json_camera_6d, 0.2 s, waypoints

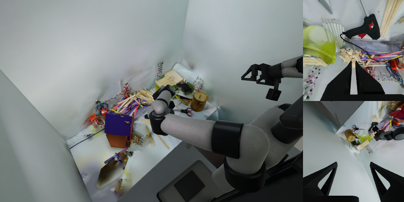R 444 -95 741, -35 16 92, -93 -14 -33, 89. L 26 -16 1072, -39 26 88, -65 59 -47, 9. Camera 955, 1 -62 -78
{"right": {"position": [0.444, -0.095, 0.741], "rotation": [-0.079, 0.977, -0.199, -0.932, -0.143, -0.332], "gripper": 0.089}, "left": {"position": [0.026, -0.016, 1.072], "rotation": [0.645, 0.761, 0.065, -0.654, 0.594, -0.468], "gripper": 0.009}}

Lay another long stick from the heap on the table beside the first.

{"right": {"position": [0.444, -0.095, 0.741], "rotation": [-0.079, 0.977, -0.199, -0.932, -0.143, -0.332], "gripper": 0.089}, "left": {"position": [0.039, 0.011, 1.058], "rotation": [0.631, 0.774, 0.050, -0.672, 0.578, -0.462], "gripper": 0.004}}
